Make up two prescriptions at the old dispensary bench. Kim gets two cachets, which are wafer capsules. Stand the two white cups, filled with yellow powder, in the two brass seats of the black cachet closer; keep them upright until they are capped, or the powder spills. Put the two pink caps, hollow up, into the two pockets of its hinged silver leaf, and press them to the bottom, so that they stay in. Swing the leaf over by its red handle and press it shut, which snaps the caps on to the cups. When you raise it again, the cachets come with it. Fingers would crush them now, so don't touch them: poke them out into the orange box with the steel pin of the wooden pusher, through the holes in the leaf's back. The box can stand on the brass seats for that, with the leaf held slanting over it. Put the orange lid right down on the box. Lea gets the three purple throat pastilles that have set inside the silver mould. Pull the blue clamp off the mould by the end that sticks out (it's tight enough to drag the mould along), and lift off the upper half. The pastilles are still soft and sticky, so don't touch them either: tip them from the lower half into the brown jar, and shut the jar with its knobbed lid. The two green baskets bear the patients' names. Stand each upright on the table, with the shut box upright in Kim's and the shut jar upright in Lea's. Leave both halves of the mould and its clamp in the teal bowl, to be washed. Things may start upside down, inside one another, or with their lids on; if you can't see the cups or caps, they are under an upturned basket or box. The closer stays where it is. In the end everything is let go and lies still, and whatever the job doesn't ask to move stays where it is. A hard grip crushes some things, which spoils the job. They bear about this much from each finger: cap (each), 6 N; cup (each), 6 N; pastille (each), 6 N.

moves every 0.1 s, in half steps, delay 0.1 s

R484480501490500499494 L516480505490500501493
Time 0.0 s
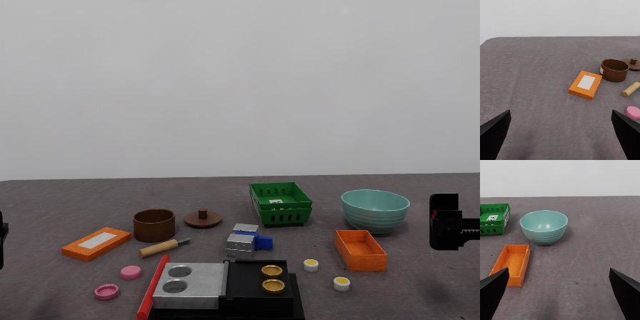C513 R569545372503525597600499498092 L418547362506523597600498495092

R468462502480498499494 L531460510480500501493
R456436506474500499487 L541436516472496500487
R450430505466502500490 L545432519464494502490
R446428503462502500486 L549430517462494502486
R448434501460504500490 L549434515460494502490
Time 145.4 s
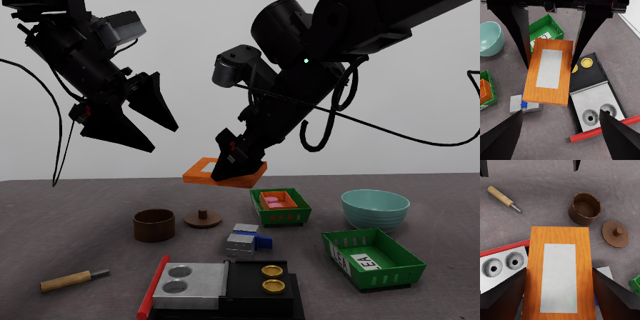C513 R492535387447571545543477587059 L473525388573568491470520407069

R523518559498528500490 L465502520500488500500
R524522565498532502490 L467508520500490500500
R525522559500530500490 L471508518500490500500
R525522559498530500490 L485506511
R524522567498532502490 L496502504
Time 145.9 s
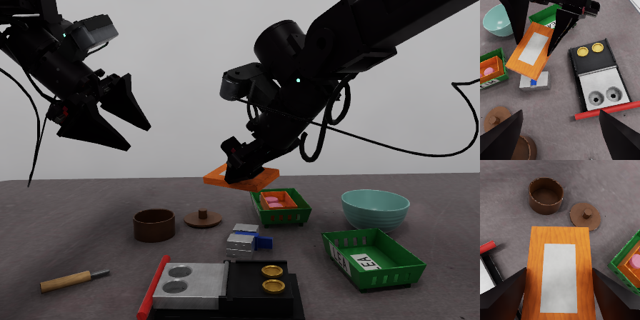C513 R497540401457572554561479577059 L464526393573568498479520404069

R525520559500528500490
R527522558498530500490
R526524566498532502490
R527522558498528500490
R529524558498530498490
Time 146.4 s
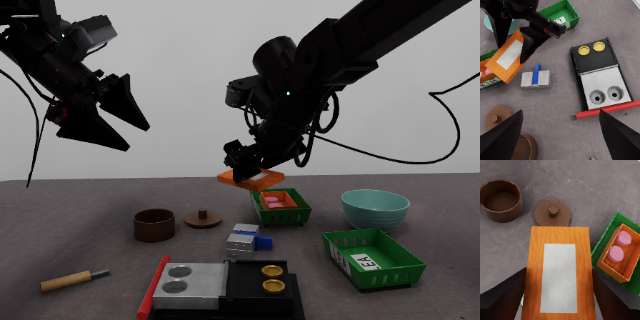C513 R501544415469573561576481562059 L464526393573568498479520404069

R526526564498532500490
R527528554498530500490
R533528556496530498490
R530526564498532500490
R529526554496530498490
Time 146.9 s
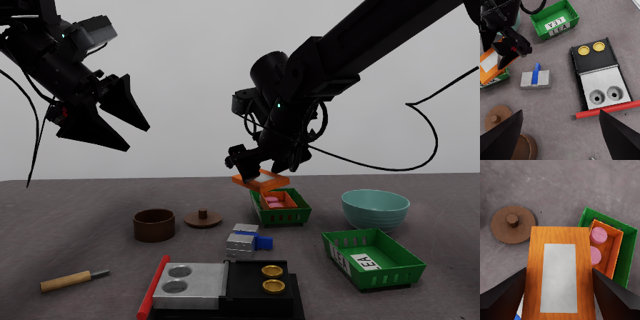C513 R506549430481573565588483545059 L464526393573568498479520404069

R531532548494530498490
R527532546496528498490
R529530546496526498490
R526526532496520496490
R521522523496518498490
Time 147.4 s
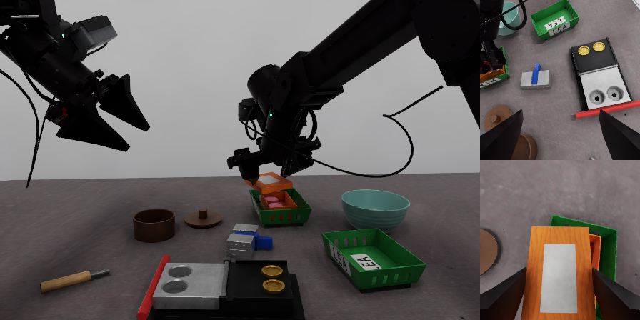C513 R511554443494575566595485526059 L464526393573568498479520404069

R517520521498516498490
R517522519498514496490
R519522517496512496490
R517518515496512496490
R517518513496512496490
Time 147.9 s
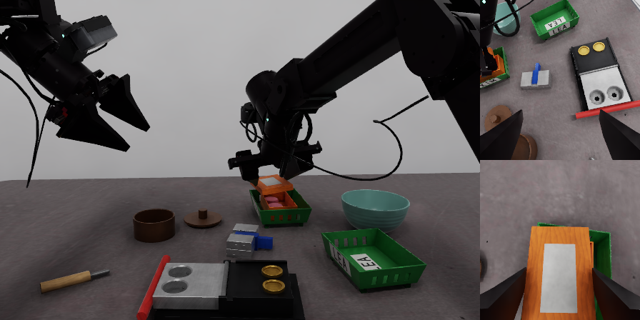C513 R512556447498575566597486518059 L464526393573568498479520404069

R517518511498512496490
R517520511498510496490
R516518509498508494490
R512514505498506494490
R510512501498504496490
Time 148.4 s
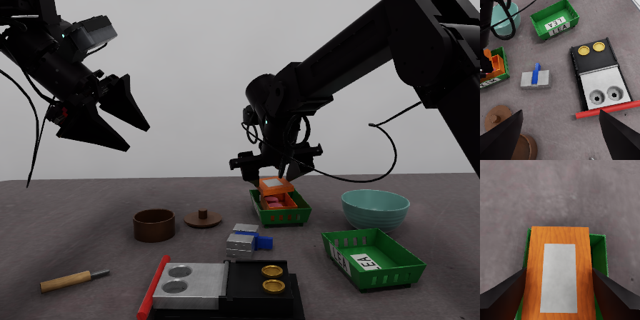C513 R513557450501575566598486514059 L464526393573568498479520404069

R510512499498504496490
R510512499498504496490
R510512499498504496490
R508510498
R506508498
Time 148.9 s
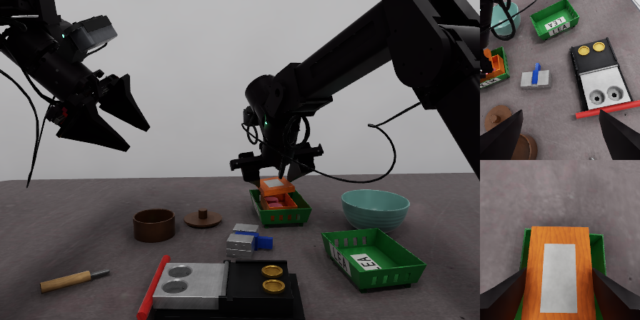C513 R514558450503576566598485513059 L464526393573568498479520404069

R504504498
hold
hold
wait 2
R500506500
R500514500
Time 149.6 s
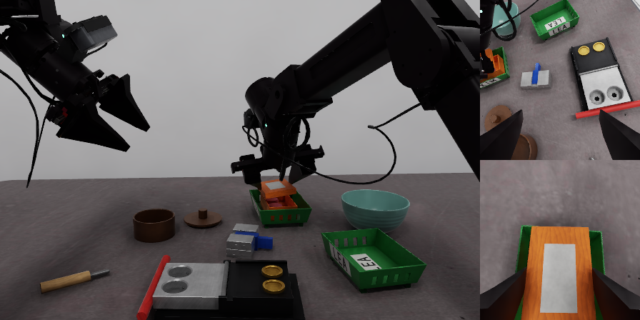C513 R515559449504576565598484513059 L464526393573568498479520404069

R498516502498500500490
R498516504
R498508504
hold
R498498502
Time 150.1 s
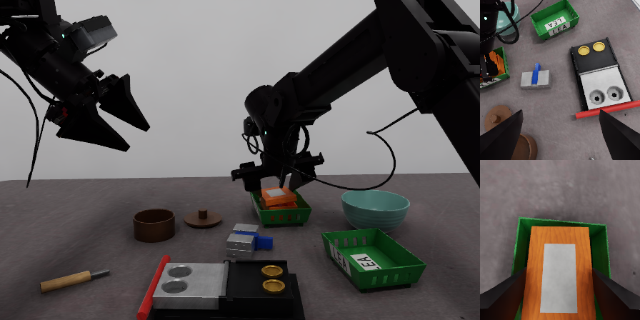C513 R515562449504577564598484513059 L464526393573568498479520404069

R498496502
R500498500
R504498498
R506498494
R508498492
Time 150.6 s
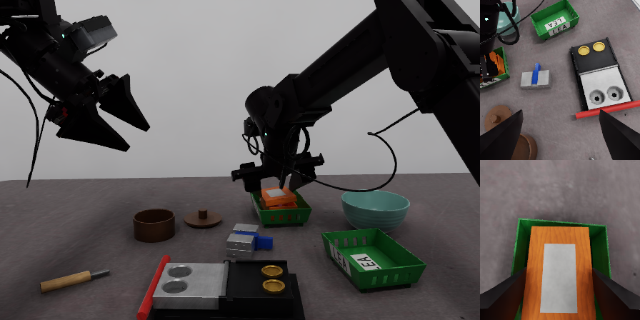C513 R515563449504576564598484512059 L464526393573568498479520404069

R508500492
R506502492
R504504492
R502504494
R502504494
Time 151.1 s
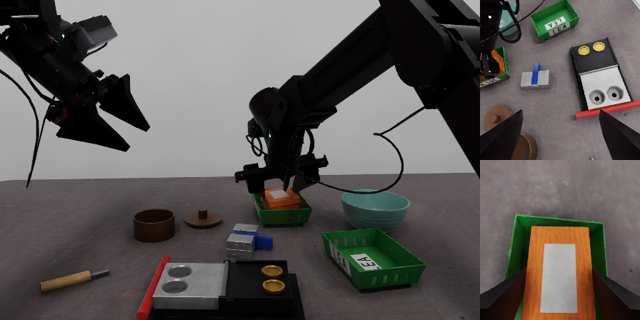C513 R517563449504576565598485512059 L464526393573568498479520404069

R502502494
R502502494
R502502494
R502502494
R502502494
R500502496
